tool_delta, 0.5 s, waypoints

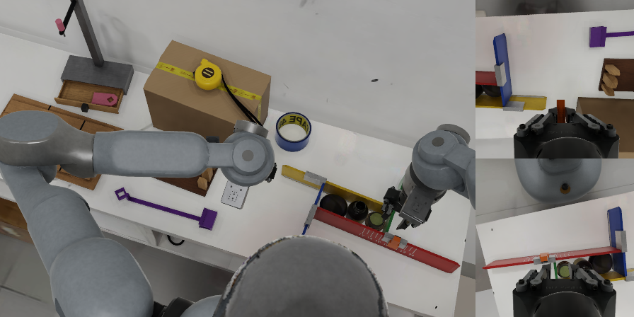R 325 1148 416, -6 100 -1, -86 -5 51, 29. L 45 1139 534, 13 93 34, -94 0 35, 14. Camera 1300, 0 90 44, 100 0 0

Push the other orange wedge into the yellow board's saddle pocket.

R497609441482514534501 L496427489503495546493
